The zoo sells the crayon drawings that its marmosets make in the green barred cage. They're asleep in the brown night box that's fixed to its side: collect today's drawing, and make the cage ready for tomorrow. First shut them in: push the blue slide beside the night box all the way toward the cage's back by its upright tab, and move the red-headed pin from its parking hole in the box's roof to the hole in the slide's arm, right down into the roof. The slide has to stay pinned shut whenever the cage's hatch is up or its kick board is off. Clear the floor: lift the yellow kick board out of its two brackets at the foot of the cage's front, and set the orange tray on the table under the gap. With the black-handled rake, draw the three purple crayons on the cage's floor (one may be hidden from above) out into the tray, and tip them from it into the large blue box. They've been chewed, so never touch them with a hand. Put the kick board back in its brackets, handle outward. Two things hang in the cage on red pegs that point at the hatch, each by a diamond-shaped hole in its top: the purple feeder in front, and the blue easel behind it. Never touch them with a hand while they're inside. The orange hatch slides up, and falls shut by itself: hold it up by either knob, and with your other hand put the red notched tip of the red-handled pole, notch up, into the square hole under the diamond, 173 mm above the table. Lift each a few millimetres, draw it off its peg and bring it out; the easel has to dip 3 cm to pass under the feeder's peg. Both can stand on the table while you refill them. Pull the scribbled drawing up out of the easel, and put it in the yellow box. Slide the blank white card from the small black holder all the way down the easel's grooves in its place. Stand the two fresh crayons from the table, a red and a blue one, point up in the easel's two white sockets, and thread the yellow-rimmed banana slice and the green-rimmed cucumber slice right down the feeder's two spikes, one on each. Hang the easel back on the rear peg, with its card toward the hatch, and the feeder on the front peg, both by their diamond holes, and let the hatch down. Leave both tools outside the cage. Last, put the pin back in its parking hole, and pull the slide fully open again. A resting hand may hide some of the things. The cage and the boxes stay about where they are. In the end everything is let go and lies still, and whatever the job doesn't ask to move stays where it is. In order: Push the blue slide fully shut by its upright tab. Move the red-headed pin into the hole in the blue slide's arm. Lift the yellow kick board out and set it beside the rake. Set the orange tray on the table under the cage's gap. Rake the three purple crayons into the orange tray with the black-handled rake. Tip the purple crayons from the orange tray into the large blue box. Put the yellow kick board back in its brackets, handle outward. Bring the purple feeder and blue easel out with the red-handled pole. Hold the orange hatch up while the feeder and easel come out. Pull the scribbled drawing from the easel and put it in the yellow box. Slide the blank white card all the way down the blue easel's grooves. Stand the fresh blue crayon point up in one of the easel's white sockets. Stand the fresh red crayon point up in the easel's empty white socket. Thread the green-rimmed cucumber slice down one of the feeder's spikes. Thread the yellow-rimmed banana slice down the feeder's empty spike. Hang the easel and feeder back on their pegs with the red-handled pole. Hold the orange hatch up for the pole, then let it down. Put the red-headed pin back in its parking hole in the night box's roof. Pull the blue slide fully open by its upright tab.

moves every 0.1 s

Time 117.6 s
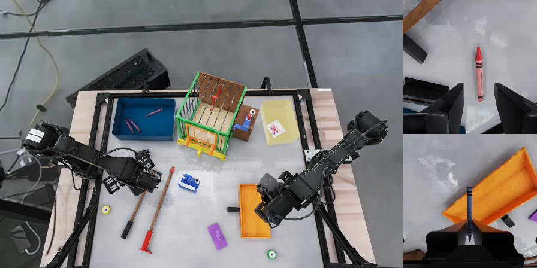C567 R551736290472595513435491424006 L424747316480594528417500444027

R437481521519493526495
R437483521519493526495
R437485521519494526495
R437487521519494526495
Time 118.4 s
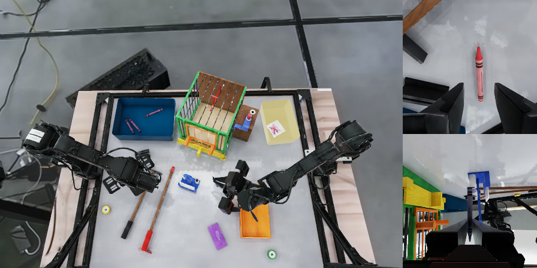C567 R505727303418544537457495410006 L424747316480594528417500444027

R458499514514495518495
R458499514514495518495
R471507510510497513495
R482514505505498507495
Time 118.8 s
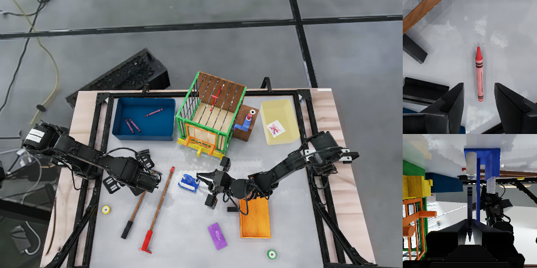C567 R491729308410521537462500407006 L424747316480594528417500444027

R493510501502499503495
R497503501
hold
hold
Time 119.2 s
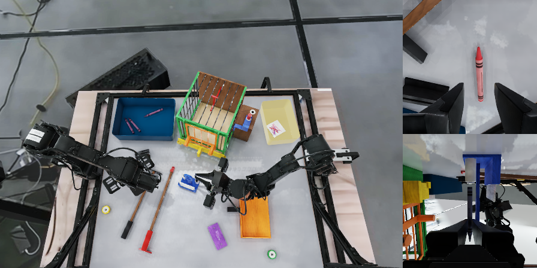C567 R490731308409519537463501407006 L424747316480594528417500444027

hold
R501501499
R502502498499499500495
R501505499
R500505499
R500505500
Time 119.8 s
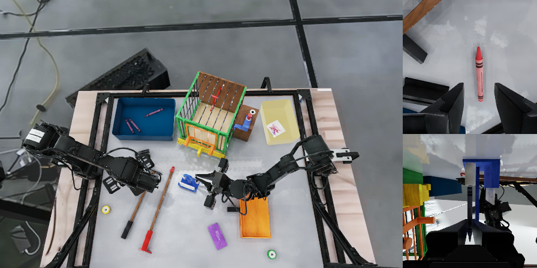C567 R490732307409519536463501407006 L424747316480594528417500444027

R500505499
R500505500
R500506500
R500506500
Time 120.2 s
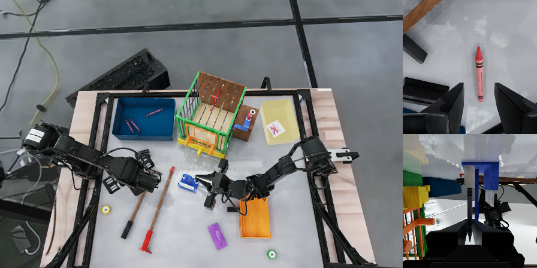C567 R490733307409519536463500407006 L424747316480594528417500444027

R500507501
R501508501
R500505500
R500505500
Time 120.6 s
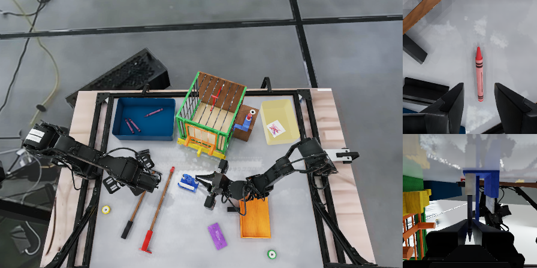C567 R490736308409519536463501407006 L424747316480594528417500444027

R500505500
R500504499
R500505500
R500505500
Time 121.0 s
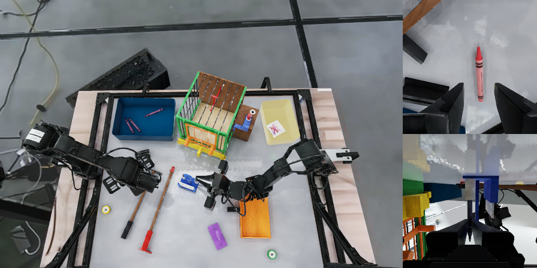C567 R490738307409519536463501407006 L424747316480594528417500444027

R500504500
R500505500
R500505500
R500505500
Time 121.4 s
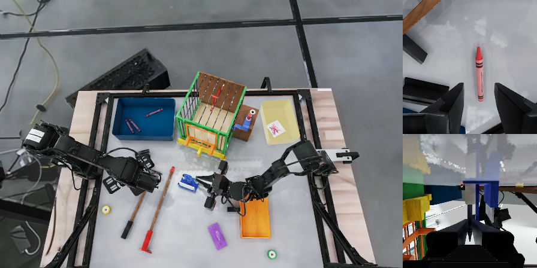C567 R490740308409519536463501407006 L424747316480594528417500444027

R499505500
R499503500
hold
hold
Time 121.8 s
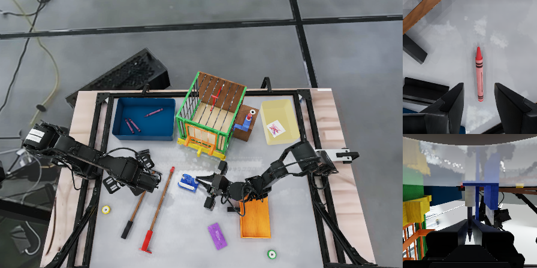C567 R490740308409519536463500407006 L424747316480594528417500444027

hold
R500501500500500500514 L498507501500497500500
R500501500500500500510 L496513503500495500500
R511499496500500500507 L495517504500495501500
R521496491 L496517504
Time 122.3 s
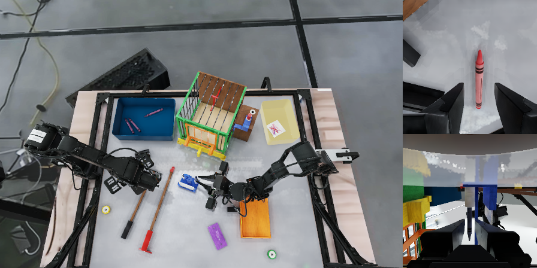C567 R493741306409519536464501407016 L423752317479594527420500440027

R526496489 L496516504
R526495491 L496514504
R516496495 L499508503500500500472
R505498499 L500503501500500500472
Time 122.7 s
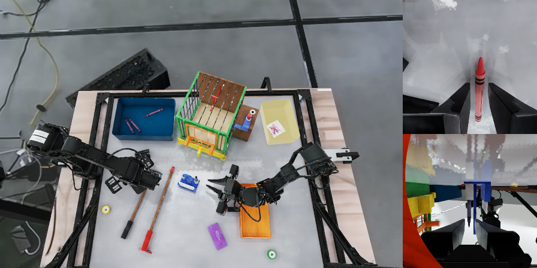C567 R501739303409519536464501407016 L422756318479594527421499439011

L500501500500500500484
L499500500500500500494
L500500500500500500494
L499500500500500500494
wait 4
R506498492504495495500 L500488500
R512497486509491491500 L500475500
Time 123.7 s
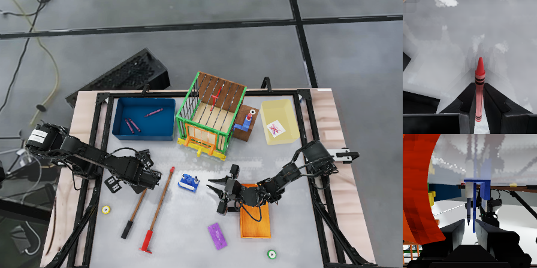C567 R502738302408521533467504406016 L422753318479594527421500439006

R522497474516483484507 L519464497491497488494
R528495466520478479507 L537459495483493476494
R532496462523475476510 L550461493477490468494
R533496462524475476506 L553466492474489466494
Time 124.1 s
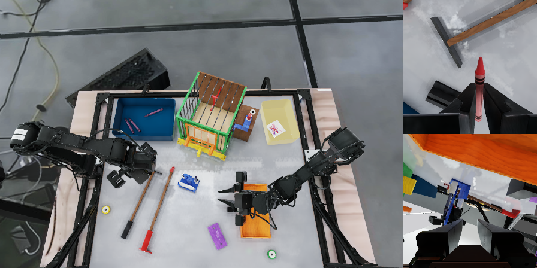C567 R511736290409538516496531405024 L433741317502600508427507432006

R533498462524475476508 L554471493473489465494
R533499462523474476506 L555475494474490465494
R534502462523474476509 L553481494475490466494
R534503462524474476506 L552484494474490467494
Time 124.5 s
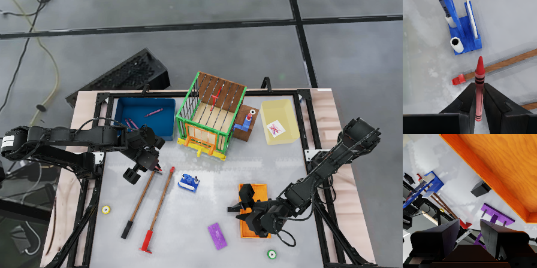C567 R526736272426567501548554431035 L458731314555580475446511416006

R534504463524474476509 L545490495477491471494
R534506463523474476506 L539493495480492474494
R534508463523475476506 L533498495482493478494
R534509463524475476500 L530499497484494480494
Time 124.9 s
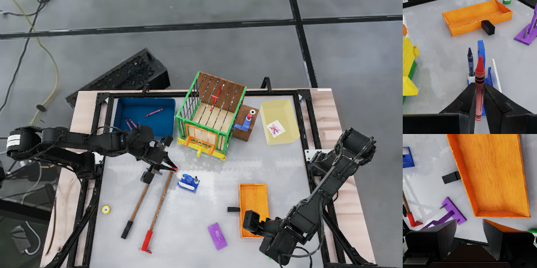C567 R540739257451587505583548472043 L474730312582547466460504409006

R534510463524474476505 L521507498489496486494
R534513465524474476500 L513514499493498492494
R534514466523474476500 L505511499497499497494
R533514466523475476500 L502503500
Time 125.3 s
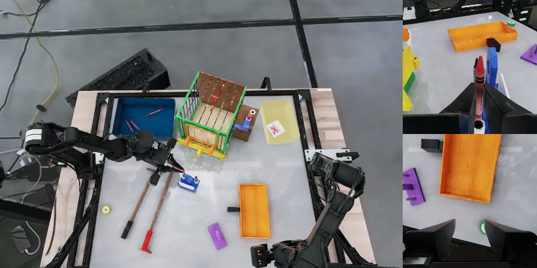C567 R554744243477595522597519517047 L478733312587534465463501407006

R526511473518481481500
R519509481513486486500
R509505491506493494500
R503501497502497498500
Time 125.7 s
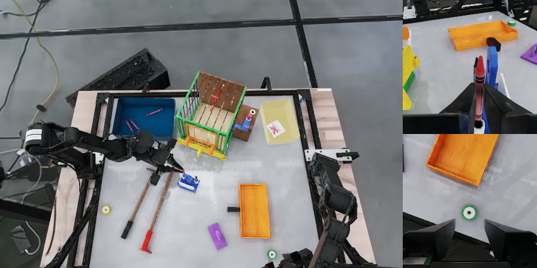C567 R561747236488593534594499535047 L479733312587534465463500407006

hold
hold
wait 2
L499501500
L497502500
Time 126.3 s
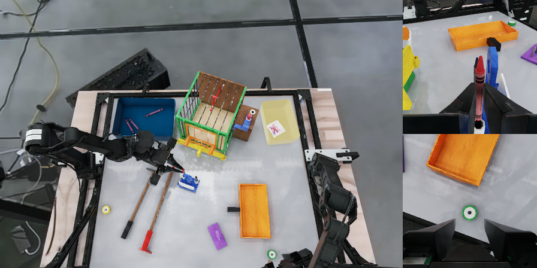C567 R560747236488593534594499535047 L478733312587535465463500407006

L498504500
L499505500
L500505500
L500505500
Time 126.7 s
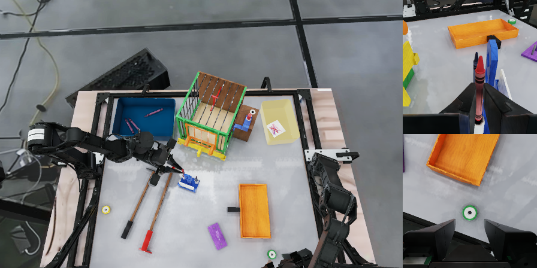C567 R560747236488593534594499535047 L478735312587534466463501407006

L500504500
L499506500
L499507500
L500500500
